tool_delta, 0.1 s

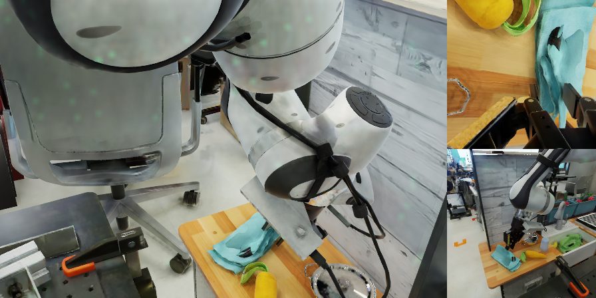R 93 545 606, -25 90 35, -66 -42 62, 30. Camera 590, 0 52 85, 100 0 0

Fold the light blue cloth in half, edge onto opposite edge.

R496502496498498498499
